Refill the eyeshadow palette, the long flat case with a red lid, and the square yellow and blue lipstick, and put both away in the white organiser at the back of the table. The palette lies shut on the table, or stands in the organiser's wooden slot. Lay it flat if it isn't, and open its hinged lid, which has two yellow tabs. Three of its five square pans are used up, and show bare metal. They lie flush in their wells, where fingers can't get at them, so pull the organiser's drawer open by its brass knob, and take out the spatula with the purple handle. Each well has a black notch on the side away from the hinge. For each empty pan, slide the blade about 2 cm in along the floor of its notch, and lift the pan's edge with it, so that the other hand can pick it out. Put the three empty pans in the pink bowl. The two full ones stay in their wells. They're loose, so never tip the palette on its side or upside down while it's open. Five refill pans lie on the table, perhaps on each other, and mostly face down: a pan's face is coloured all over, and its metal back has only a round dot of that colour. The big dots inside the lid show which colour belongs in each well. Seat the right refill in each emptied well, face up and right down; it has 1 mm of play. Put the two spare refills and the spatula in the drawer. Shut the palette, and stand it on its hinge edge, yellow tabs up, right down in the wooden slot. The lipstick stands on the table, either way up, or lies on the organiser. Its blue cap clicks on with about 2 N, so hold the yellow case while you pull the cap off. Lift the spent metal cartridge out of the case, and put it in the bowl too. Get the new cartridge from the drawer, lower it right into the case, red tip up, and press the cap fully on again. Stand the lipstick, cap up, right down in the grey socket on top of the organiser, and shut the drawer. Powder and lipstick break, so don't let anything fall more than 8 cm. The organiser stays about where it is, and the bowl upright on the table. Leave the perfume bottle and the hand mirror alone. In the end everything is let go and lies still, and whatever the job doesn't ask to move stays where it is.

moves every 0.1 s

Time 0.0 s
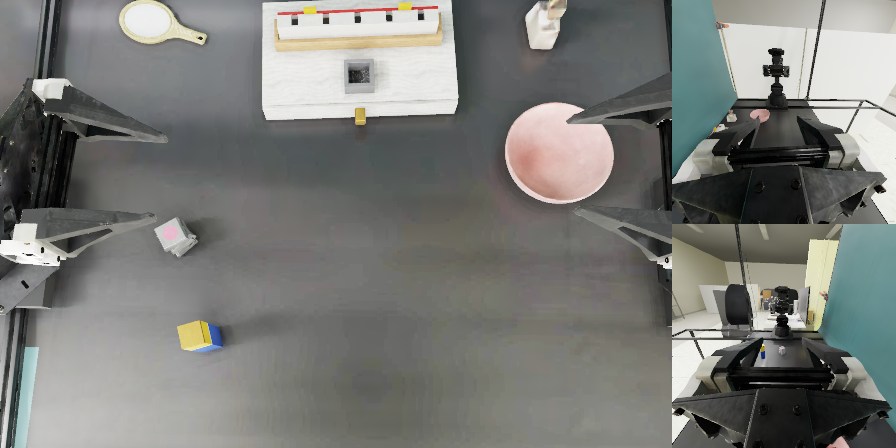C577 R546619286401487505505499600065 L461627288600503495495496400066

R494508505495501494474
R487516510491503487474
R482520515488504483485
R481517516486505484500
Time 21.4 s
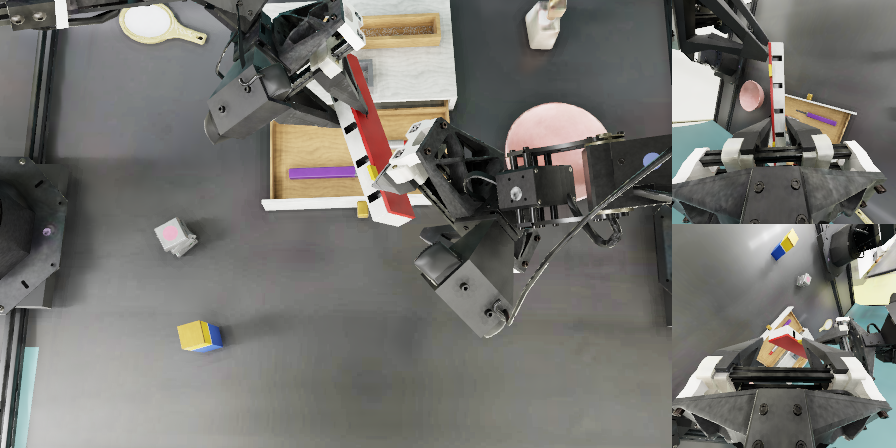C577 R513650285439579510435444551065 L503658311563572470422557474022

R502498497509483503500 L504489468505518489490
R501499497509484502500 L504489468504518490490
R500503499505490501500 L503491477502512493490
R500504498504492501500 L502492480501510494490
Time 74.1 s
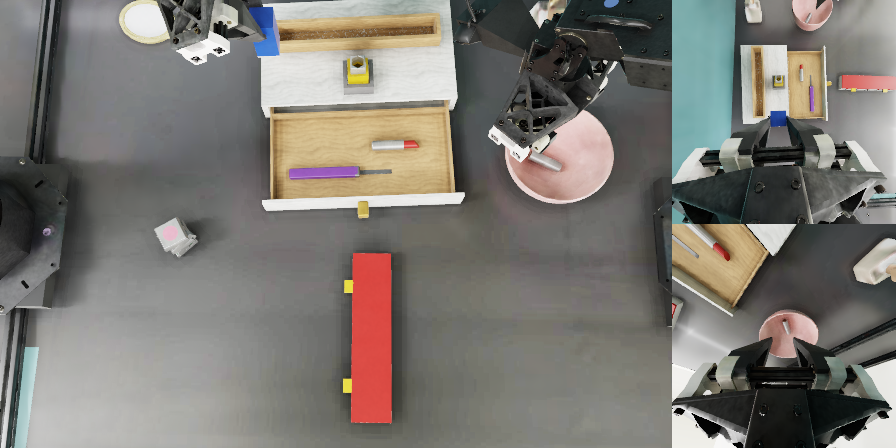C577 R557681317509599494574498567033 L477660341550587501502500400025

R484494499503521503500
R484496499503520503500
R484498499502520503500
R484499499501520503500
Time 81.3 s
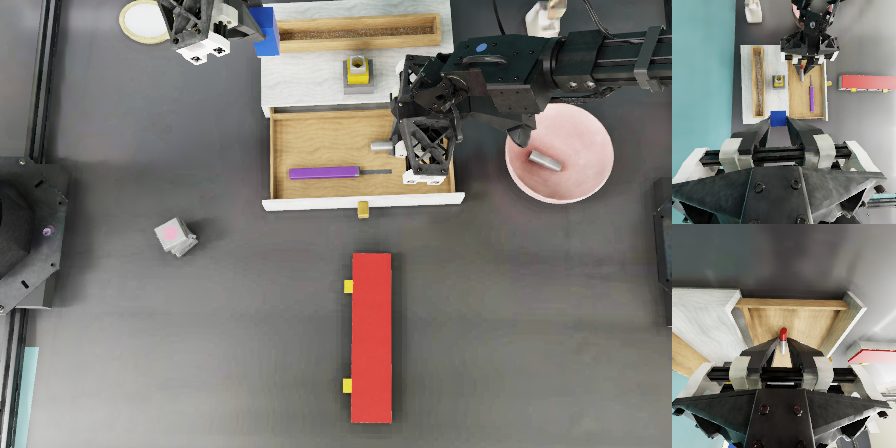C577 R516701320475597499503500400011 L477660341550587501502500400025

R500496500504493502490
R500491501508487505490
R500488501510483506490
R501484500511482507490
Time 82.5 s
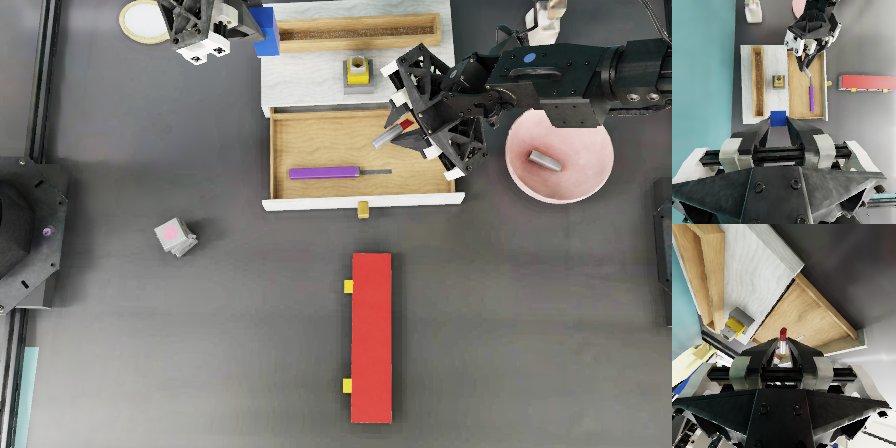C577 R515690321453587513554540426011 L477660341550587501502500400025

R501485501515483505490
R501486501515484505490
R500486501515484505490
R500486502515485505490
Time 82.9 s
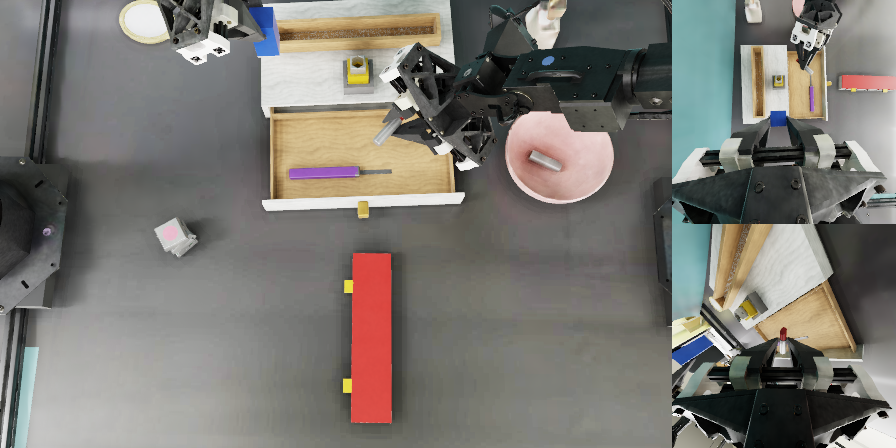C577 R514686322445582518565555448011 L477660341550587501502500400025

R500487503516485504490
R500487505517486504490
R500488506517486504490
R499487506518486503490
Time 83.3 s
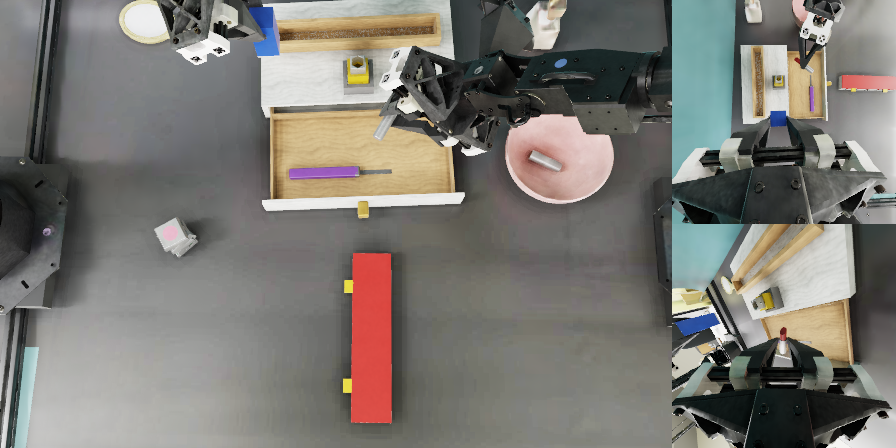C577 R513682324439576523570566473011 L477660341550587501502500400025

R499487507517487503490
R499487508518487503490
R499488509519488503490
R499489510518489503490
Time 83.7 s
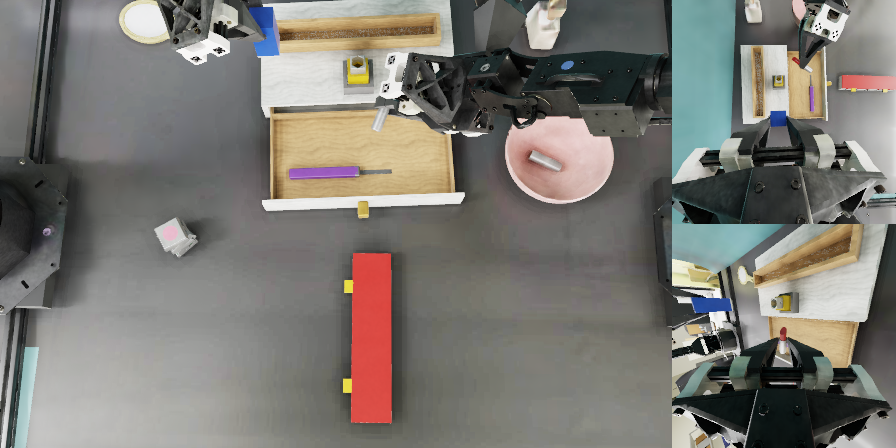C577 R511678326433569528571570499011 L477660341550587501502500400025

R498488510519488502490
R498488511519488502490
R499487512520488502490
R499488512520488502490
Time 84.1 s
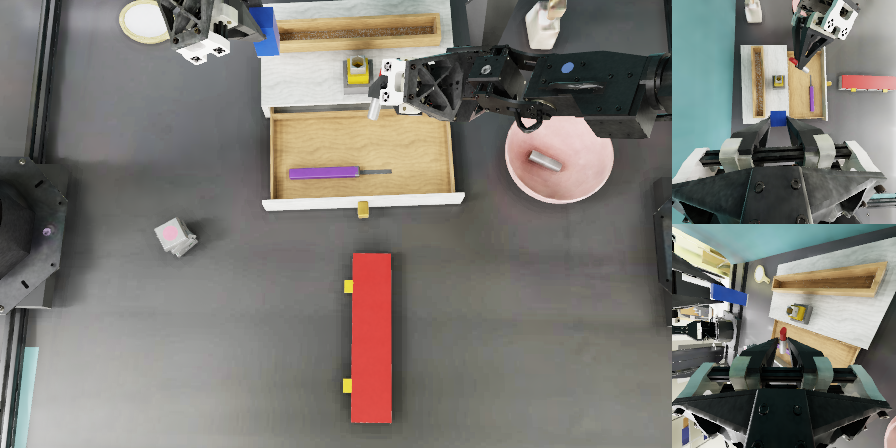C577 R509675329427561531568568526011 L477660341550587501502500400025

R499488512520489501490
R499488512521490501490
R499490510520491500490
R499490511520492501490
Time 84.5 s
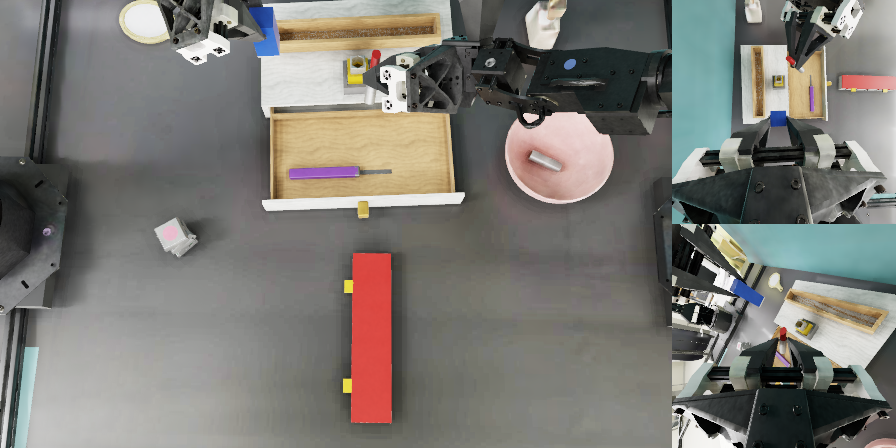C577 R507671332422552535562558552011 L477660341550587501502500400025

R499491512520493501490
R499492512520493500490
R499494512520493499490
R499495512520493499490
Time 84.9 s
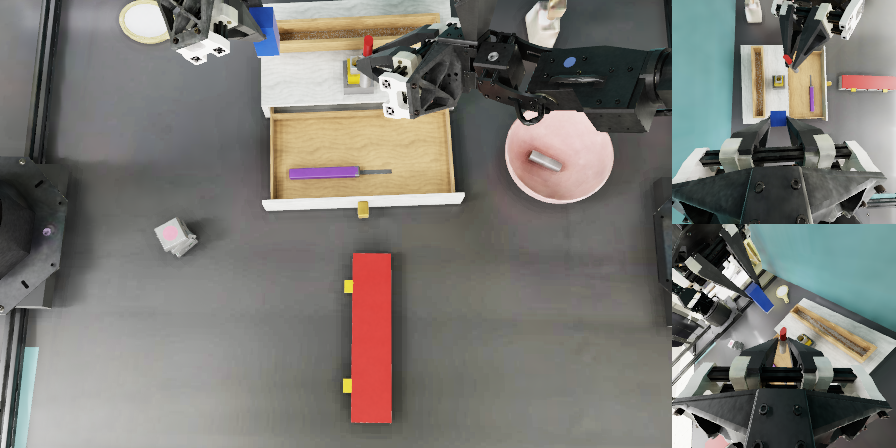C577 R505667335418543538556542571011 L477660341550587501502500400025

R499495512520494499490
R498494512520494499490
R498495512521495499490
R498495513521495500490
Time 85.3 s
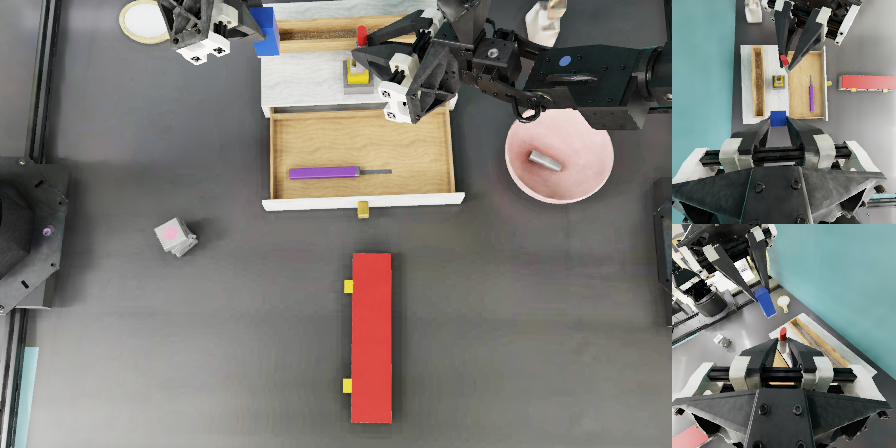C577 R503665338416535540549521585011 L477660341550587501502500400025

R497499512521496500490
R497502513521497500490
R500507510513498500490
R502509507506500500490
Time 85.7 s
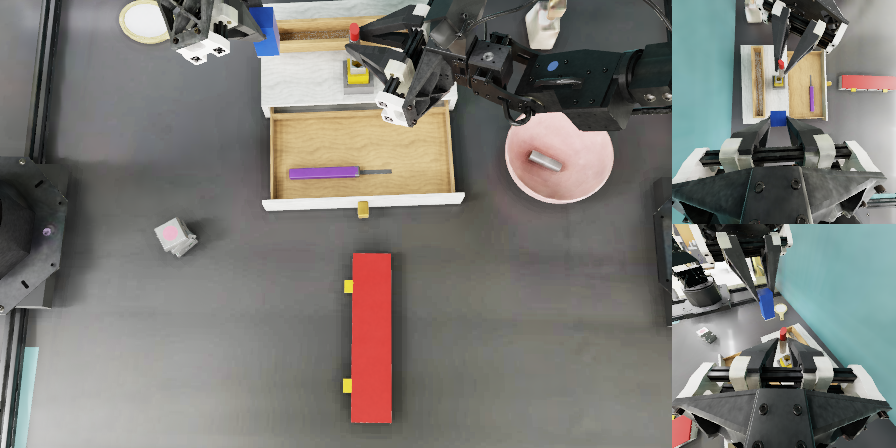C577 R502665340414528542544502590011 L477660341550587501502500400025

R503510506
R503509505
R503510504501501501490
R503509503
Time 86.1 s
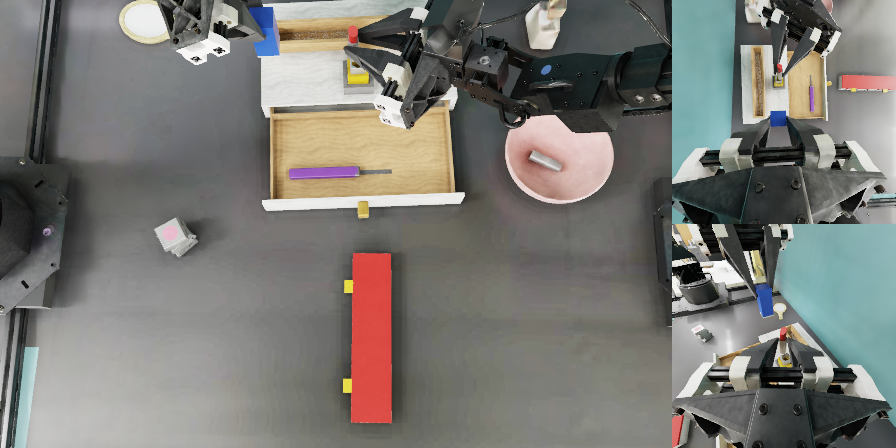C577 R501668341413526542544500590011 L477660341550587501502500400025

R504507503
R505505502
R506504503
R506504503
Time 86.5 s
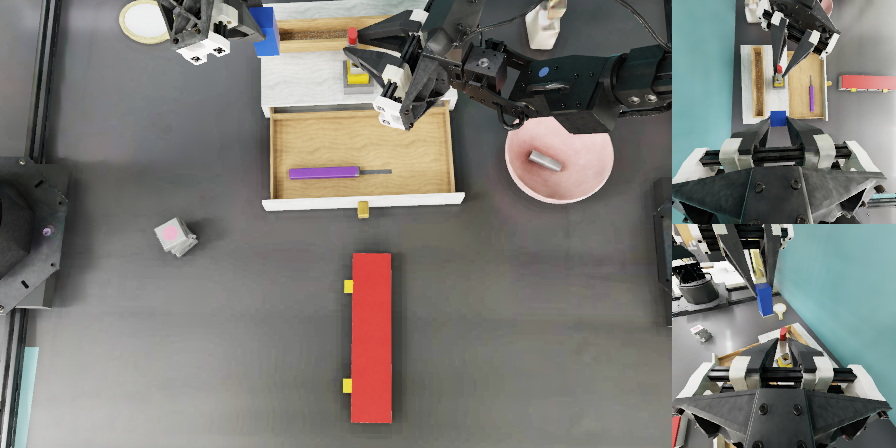C577 R501669341413526542544500590011 L477660341550587501502500400025

R505504503
R505504502
R504502503
R502501502
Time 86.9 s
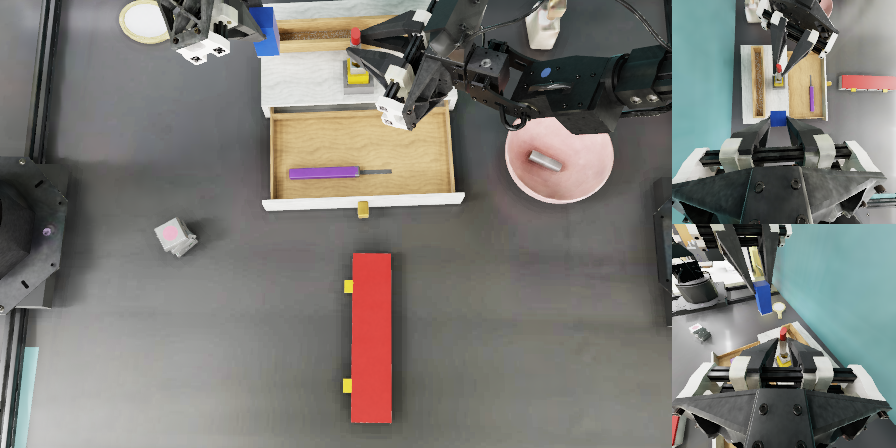C577 R502669341414526543545500590011 L477660341550587501502500400025

hold
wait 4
R500502500
R500504500
R500505500
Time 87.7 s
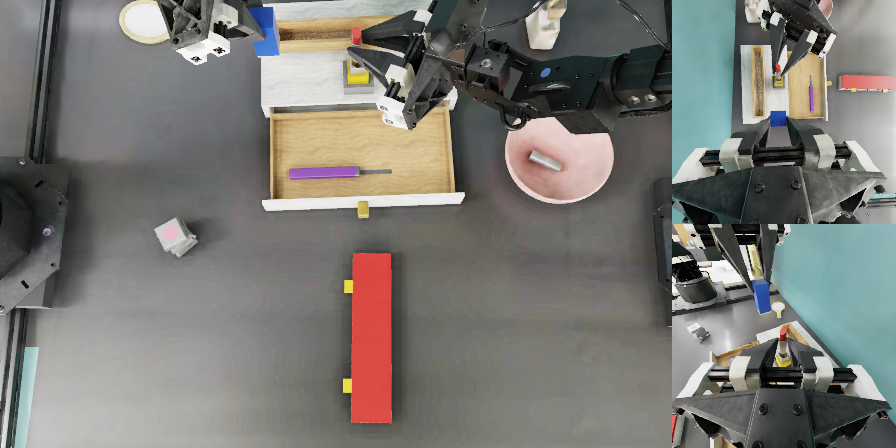C577 R502670341414526543545500589011 L477660341550587501502500400025

R500505501
R500505501
R500507500
R500508501
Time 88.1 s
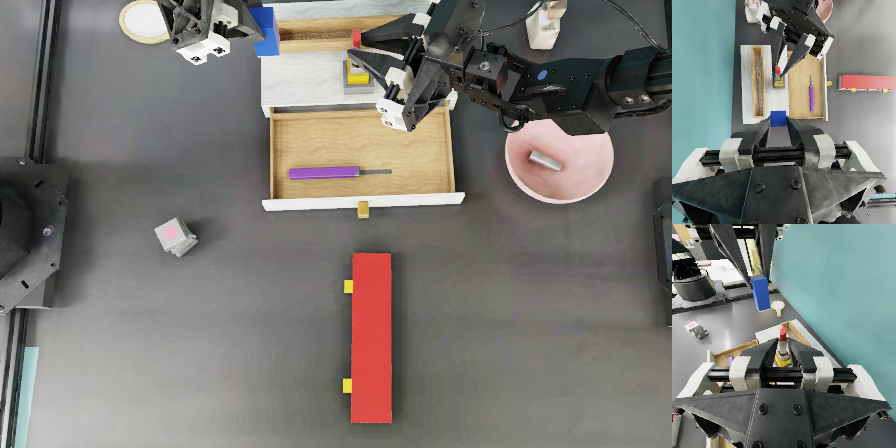C577 R502672342414526543545500589011 L477660341550587501502500400025

R500509500
R500507500
R500507500
R501508500
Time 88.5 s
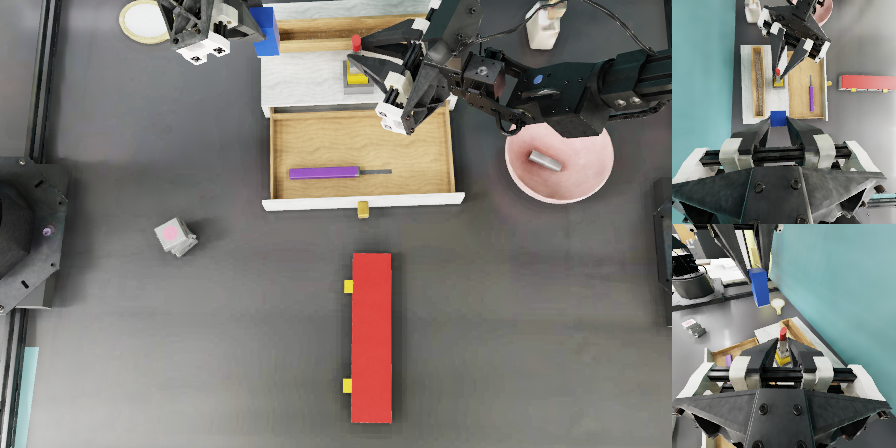C577 R502675342414526543545500589011 L477660341550587501502500400025

R501507500
R500504500
hold
hold
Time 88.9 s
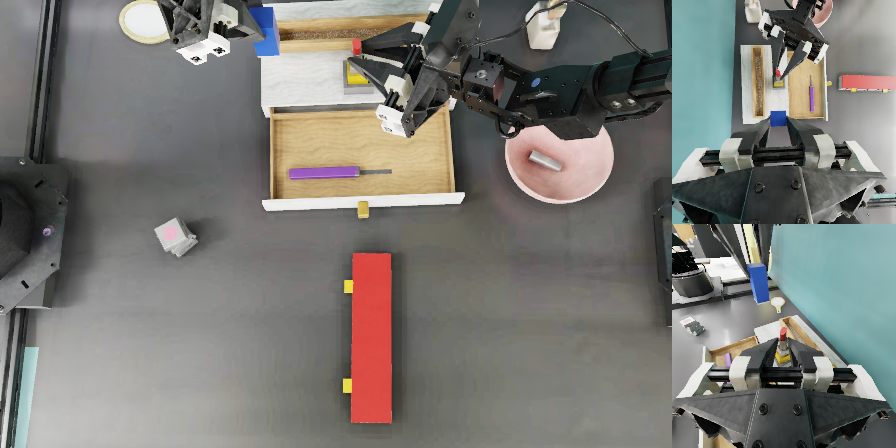C577 R502676342414526543545500589011 L477660341550587501502500400025

hold
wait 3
R500500500500500500523 L512491499
R500500500500500500523 L524481500
R500500500500500500518 L533475499
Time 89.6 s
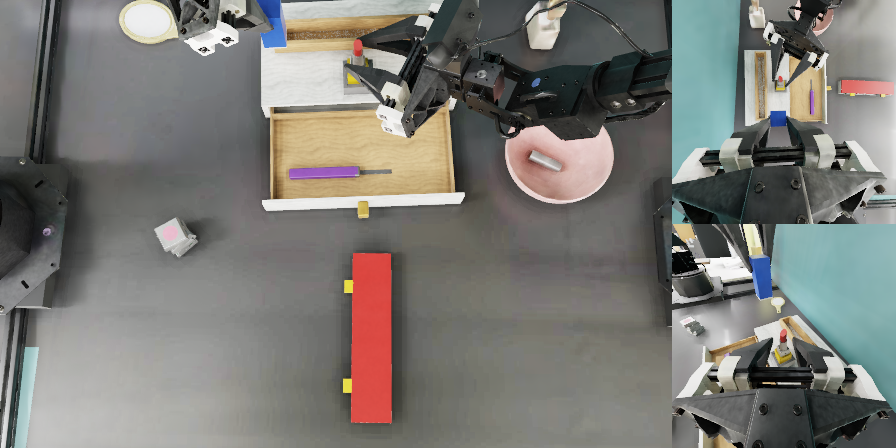C577 R502676342414526543545500589031 L481655342550587502503500400025

R511496494500500499500 L539479497
R522494488 L541481498
R525488487500499499500 L536485499
R528488486498499495500 L532491498
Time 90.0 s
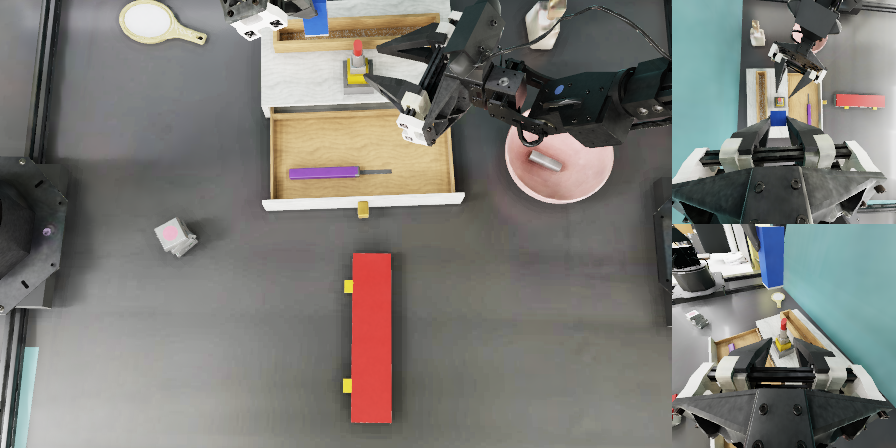C577 R509676338414530543544499590033 L493649342550587501503500400025

R530491486496499491500 L527496498
R528493488495500491500 L523499498
R523496490495500492500 L520504499
R519497491496500493500 L518509499
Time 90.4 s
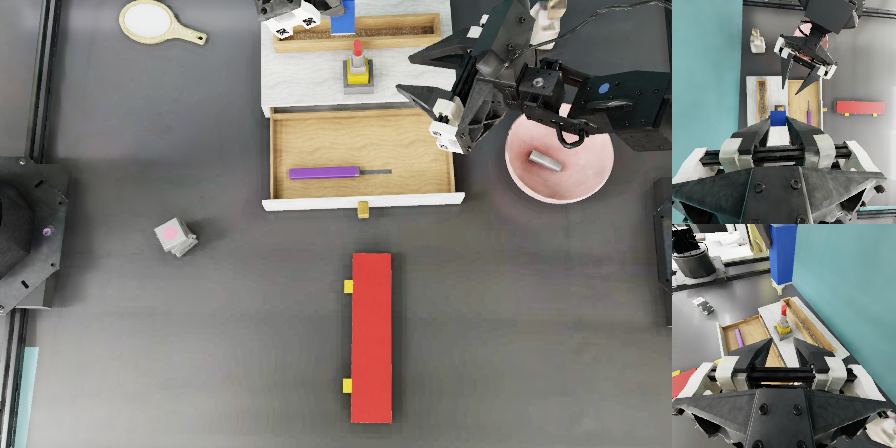C577 R518675334418541540544500590033 L500650342549587501502500400025

R516497493497500494500 L516510499
R510498495498499496500 L511506498
R504498498 L507505498
R501498500 L505505498
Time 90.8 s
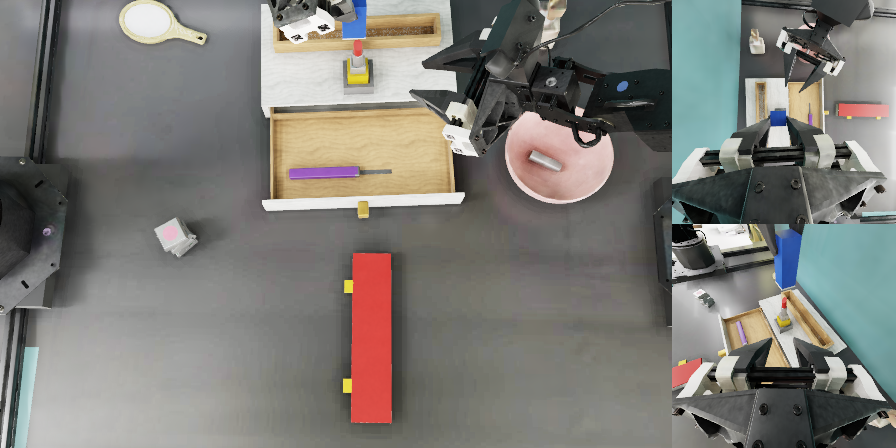C577 R522675332420546539543499590033 L502653342549587501502500400025

R500497500 L504508498
R500498500 L503510497
R500497500 L501513495
R500498500 L501513495
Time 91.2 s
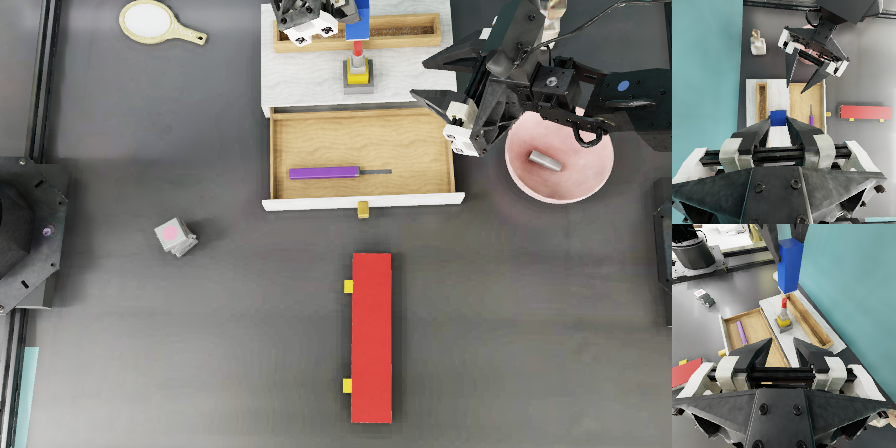C577 R522674332420546538543499590033 L503655343550586502503500400025

L501509496
L501506495
L501505495
L501504496
L501504496
L501504495
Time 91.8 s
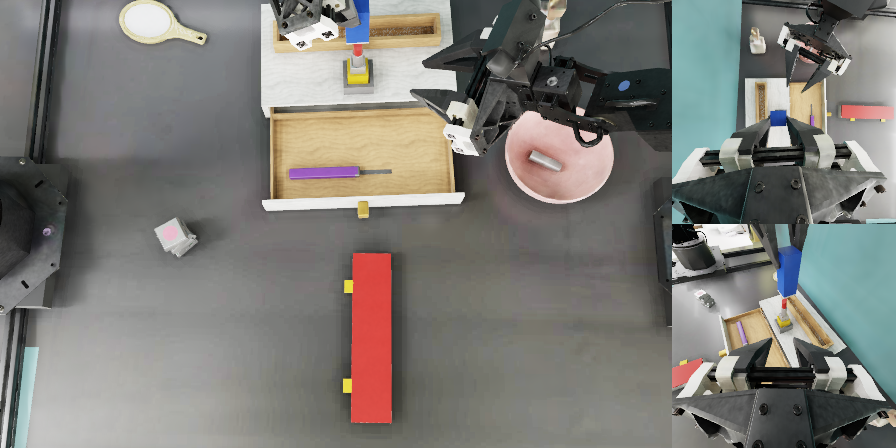C577 R522674332420546538543499590033 L503656342550587502503500400025

L501504496
L501502499
hold
hold
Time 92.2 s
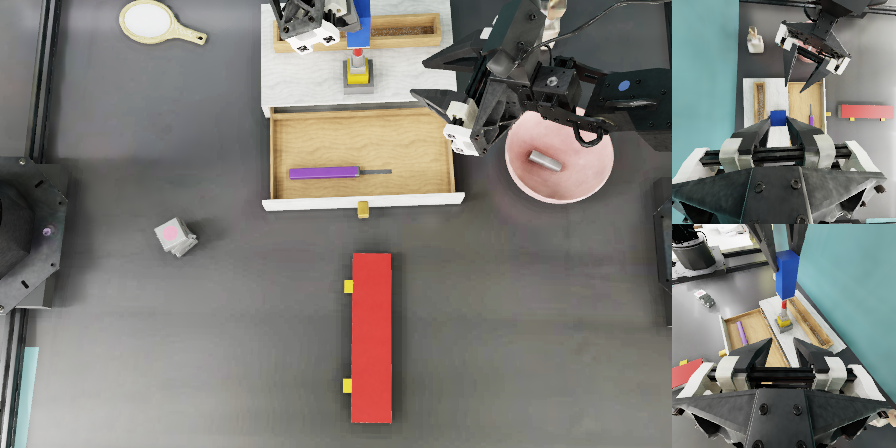C577 R522674332420546539543499590033 L503657342550587501502500400025

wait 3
L499502499
L499505499
L499507498
L499506498
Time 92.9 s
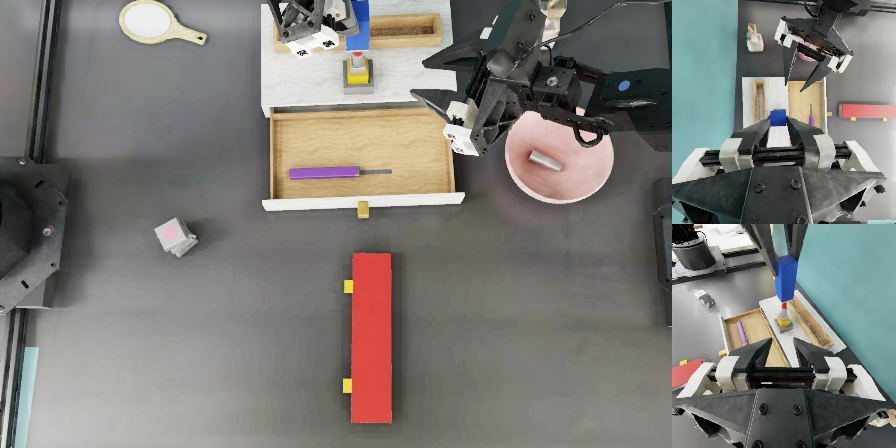C577 R522674332420546539543499590033 L503659342550587501502500400025

L500510498
L500512499
L500510499
L500510499
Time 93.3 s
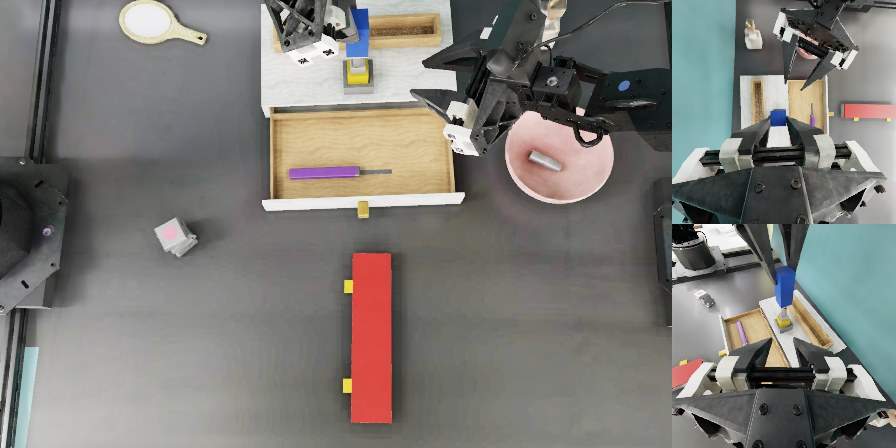C577 R522674332420546539543500590033 L503662341550587501502500400025

L500510499
L500510499
L500506500
L500507500
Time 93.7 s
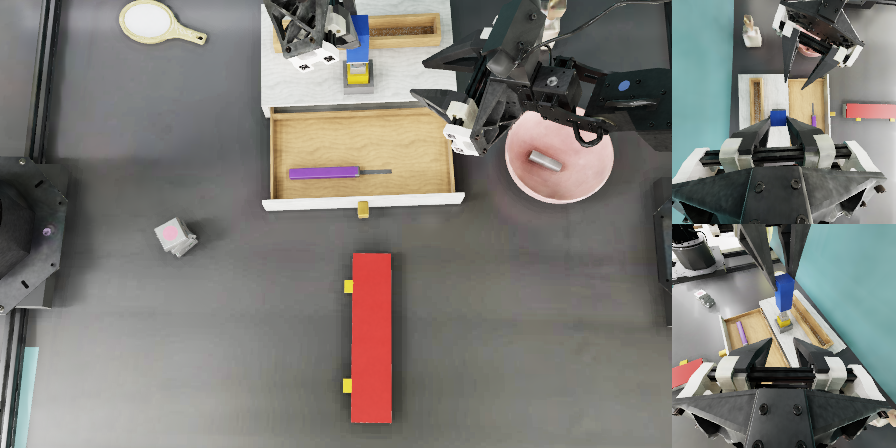C577 R522674332420546539543500590033 L503665341550587501502500400025

L500508499
L500509500
L500507500
L500504500
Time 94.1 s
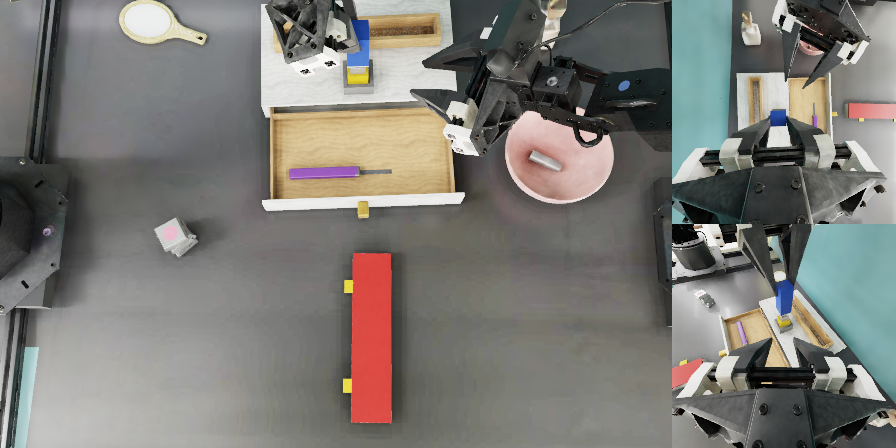C577 R522674332420546539543500590033 L503667341550587501502500400025

hold
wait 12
L500501500
L500503500
L500505500
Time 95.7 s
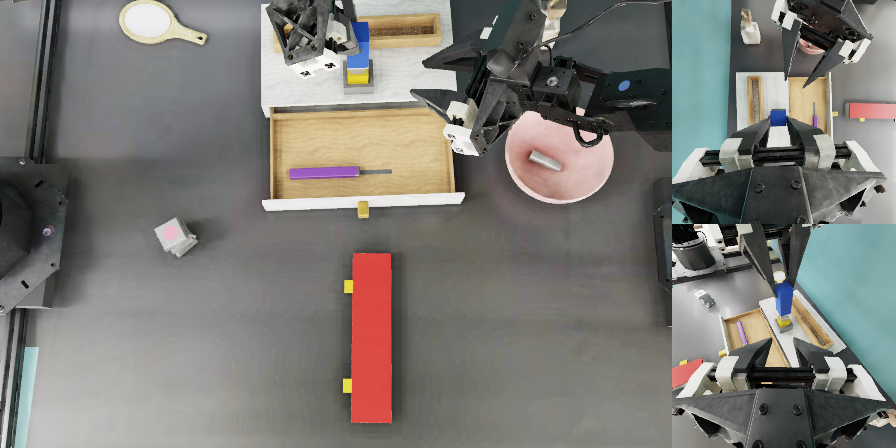C577 R522674332420546539543500590033 L503668341550587501502500400025

L500505500
L500504500
L500502500
L500502500
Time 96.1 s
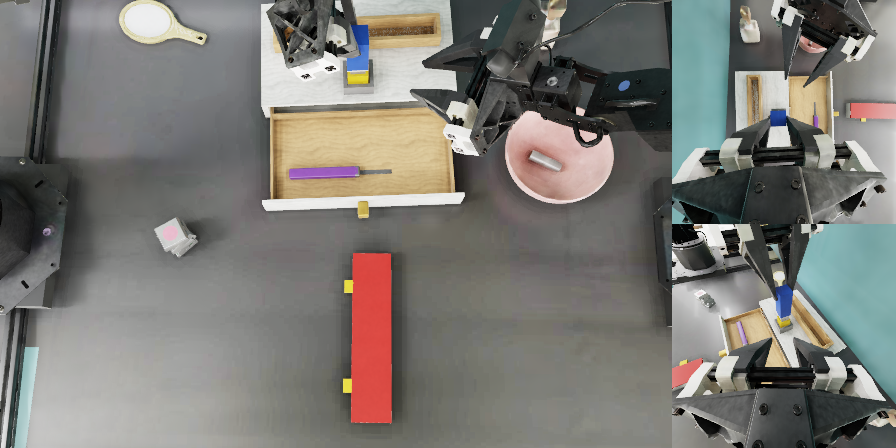C577 R522674332420546539543500590033 L503670341550587501502500400025

L500502500
L500502500
L501502500
L500502500
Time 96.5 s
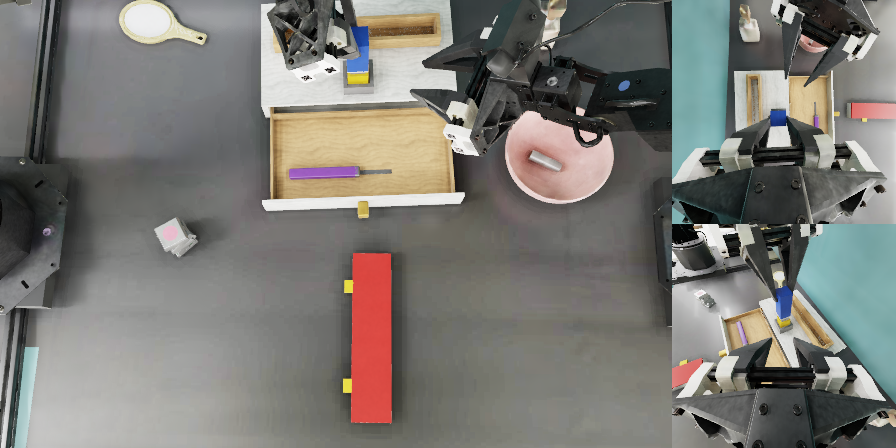C577 R522674332420546539543500590033 L503671341550587501502500400025

L501501500
L500504500
L500506500
L500507500
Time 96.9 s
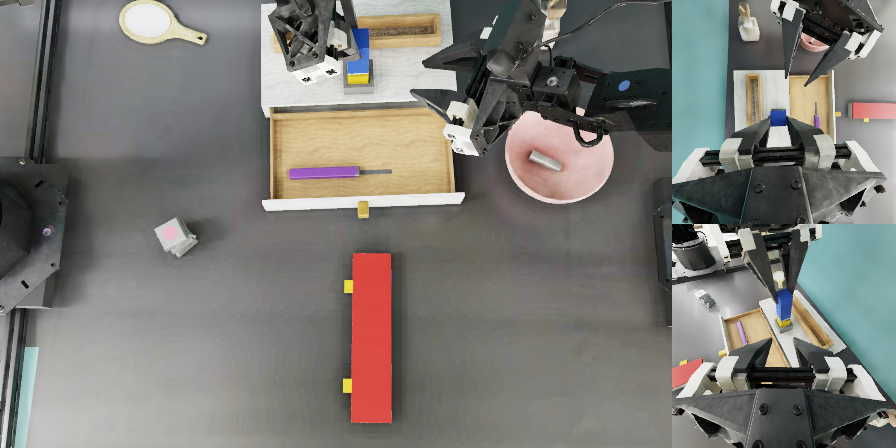C577 R522674332420545539543500590033 L503672341550587501502500400025

L500508500
L500508500
L500509500
L499506500
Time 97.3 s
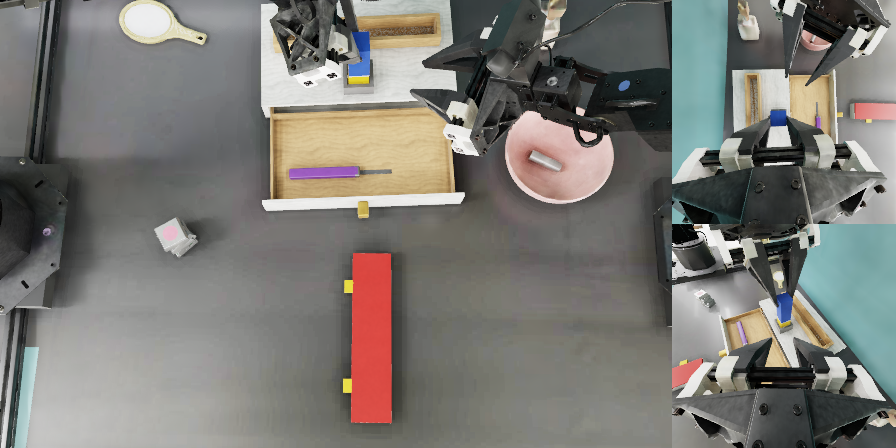C577 R522674332420545539543500590033 L504674341550586501502501400025

L499505500
L499505499
L500500500
L500500500
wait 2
R503501485499497498513 L500500500500500500518
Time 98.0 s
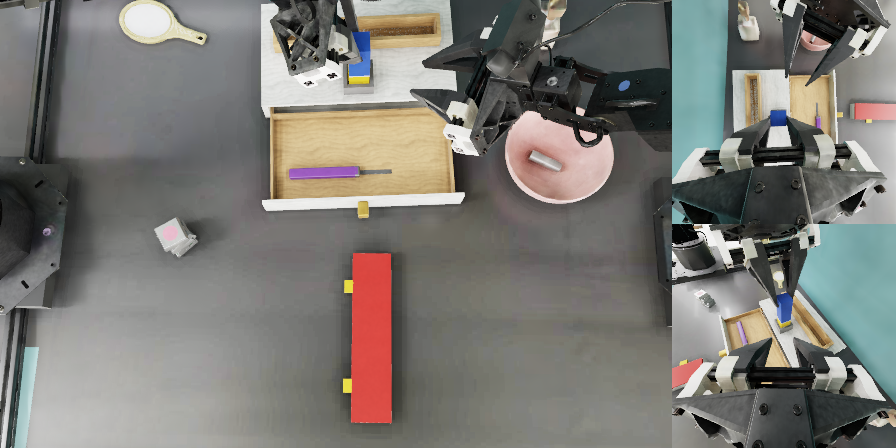C577 R522674332420546538543500590036 L504674341550586501502501400027

R505504470498494496513 L500500500500500500518
R507507459497491494508 L501500499500500500512
R505506466498492495500
R507506467498492494500 L494489500
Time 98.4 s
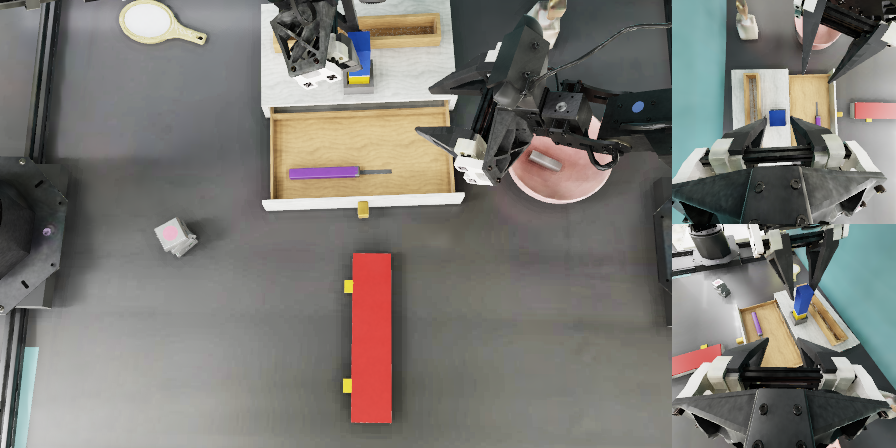C577 R523675321419550531535500594046 L503674341550587501501500400041

R509508464498491493500 L488478501
R509508457498490492500 L484468502
R507508467498492494500 L487472503
R508509467498492494500 L488480501
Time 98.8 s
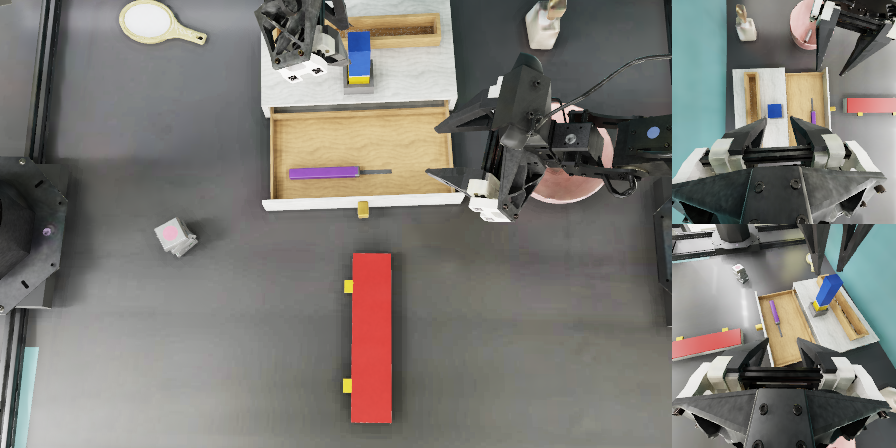C577 R525676309420556521526500597046 L500668340549587500500500400041

R509509465499490493500 L489484497501498498500
R510510457499488492500 L488484493502499498500
R508508467499491494500 L492485495502499497500
R508508468499491494500 L495492486503500496460
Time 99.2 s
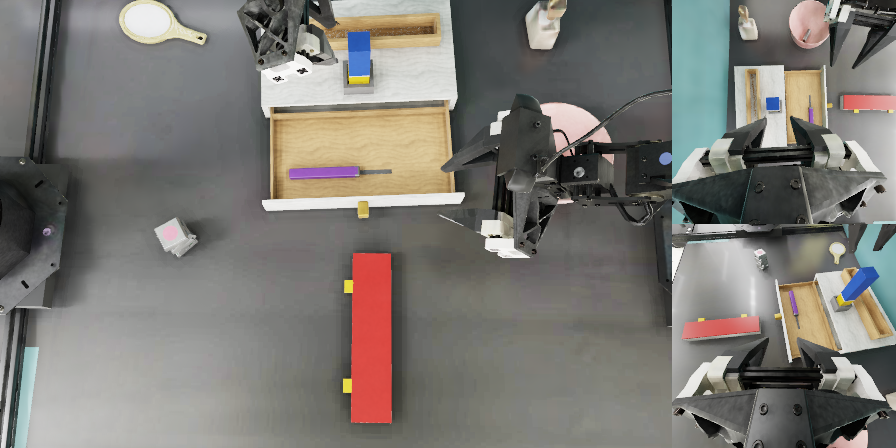C577 R527677298422561512515500599046 L496665338550587502501501400034

R509509465499490493500 L496500475503500496460
R510511458500487492500 L497503468504501495473
R508509468500490494500 L497502476503501496493
R509509469500490493500 L497502474503501495500
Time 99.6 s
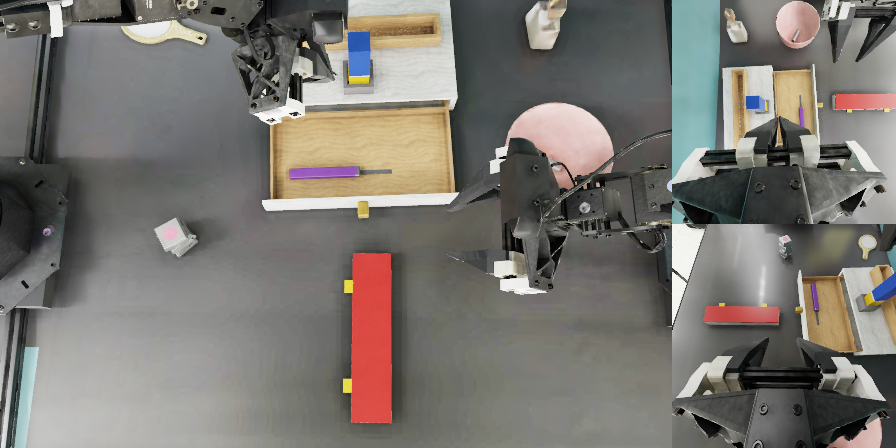C577 R529679286425566502502500600046 L495667328553584504500504400000

R510509466501489492500 L496505470504501494500
R510509458501486492500 L496507463505502493500
R507506471501490495500 L498503473503502495500
R505504472500491495500 L497504474503503495500
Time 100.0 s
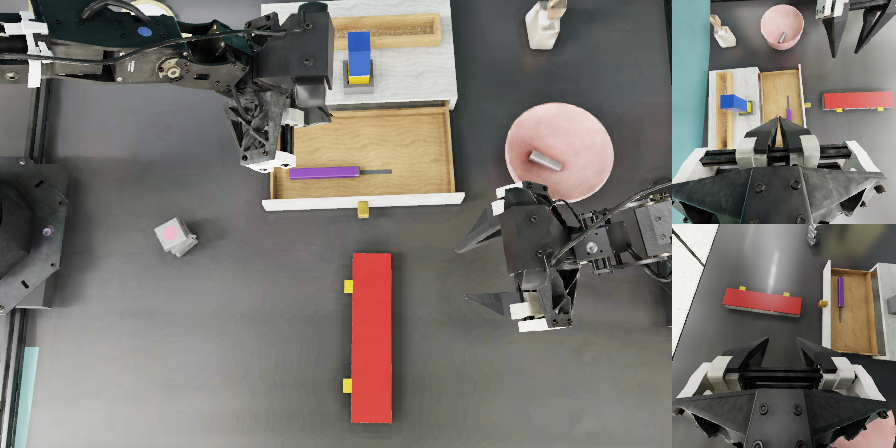C577 R533682275431572493490499599046 L494670317558581505498508400000

R505505468500490494500 L495506472503503493500
R505504459501487493500 L495508464503504492500
R503504471501490495500 L497505473502503494500
R503505478500492495500 L497505474501504495500
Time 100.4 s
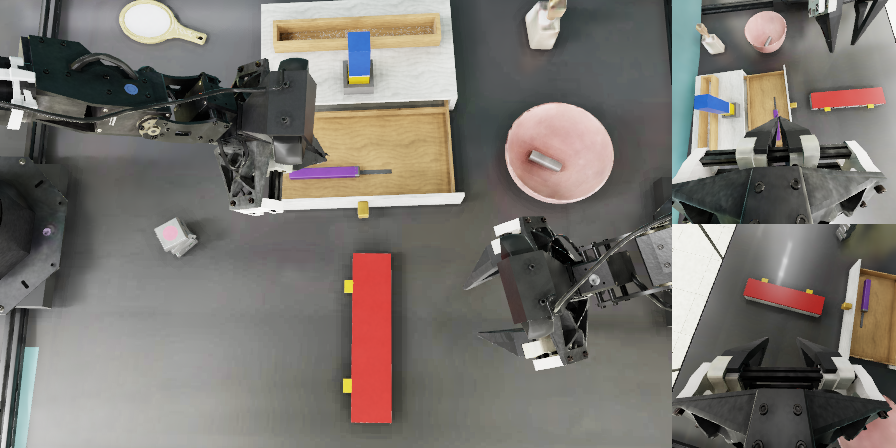C577 R535682264436576486477499597046 L493673307564577505495510401000

R502505480500493495500 L496507472501504494500
R503505475500493495500 L496509463502505492500
R502504481500495496500 L497506472501505494500
R500503490501497498500 L497506472501506494500
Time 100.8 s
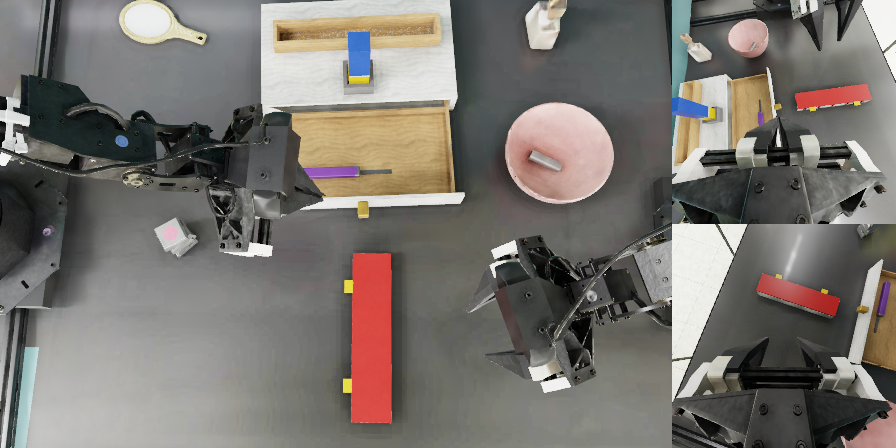C577 R536683258440578482471500596046 L492676296569572501490512401000

R498502498 L496508471500506493500
R498502500 L495510463500507492500
R497501500 L496508472500506495500
R497501499 L496510474499505496500
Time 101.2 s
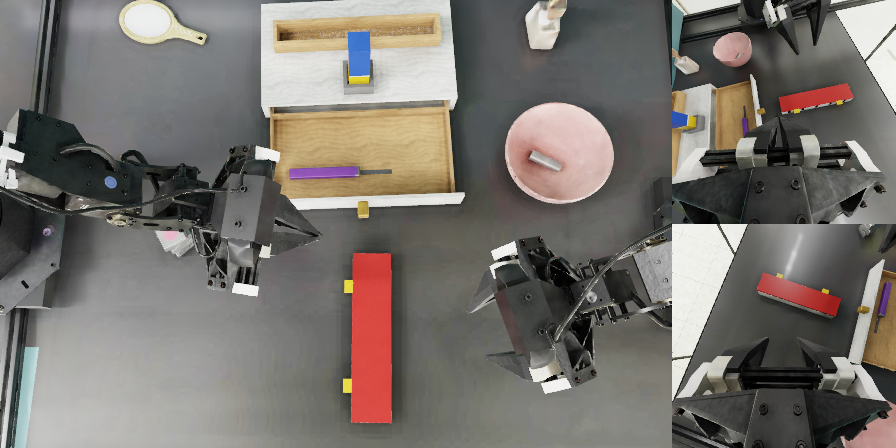C577 R536683258441578482471500596046 L491678285575566496484512402000

R498502499 L495514471498506496500
R498501499 L494516462498508494500
R498501500 L495512473499507496500
R498501500 L495512474498506496500
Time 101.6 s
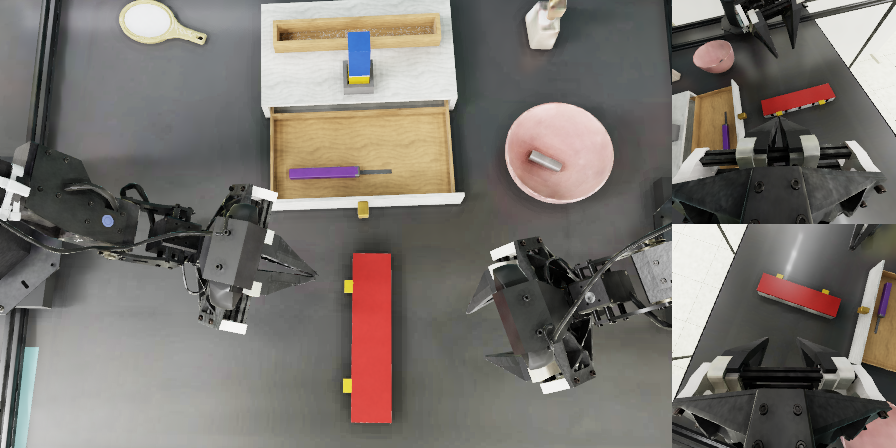C577 R536683258441579482471500596046 L490681274578561488477510403000

L495514471497506496500
L493516462496508495500
L494512472498507497500
L494512474497507497500
